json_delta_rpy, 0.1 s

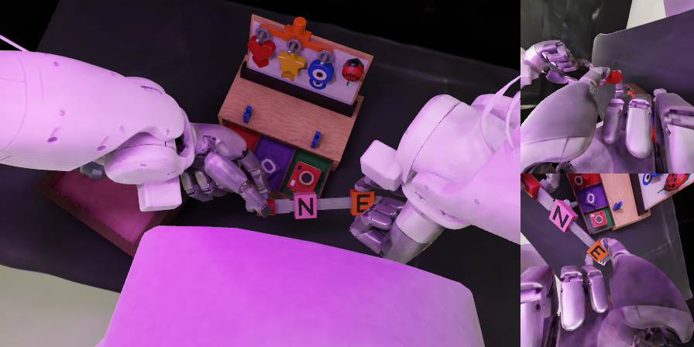R 336 -84 179, 26 59 -76, 86 22 46, 31, tips -49 -75 199, -46 -116 198, -26 -77 97, -6 -78 92, 12 -86 82. L 304 44 171, -56 -72 -42, 49 12 -86, 18, tips -44 83 193, -43 113 194, -27 81 95, -5 83 90, 13 89 80. Camera 174 24 794, 27 6 -96, 21 -98 0

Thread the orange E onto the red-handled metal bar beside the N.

{"right": {"rotation": {"roll": 0.0, "pitch": -0.1, "yaw": 0.4}, "grip": 0.52, "thumb": {"thumb_x": -0.6, "thumb_y": 1.2, "thumb_z": 0.2}, "index": {"index_x": -0.5, "index_y": -1.2, "index_z": 0.2}}, "left": {"grip": 0.00}}
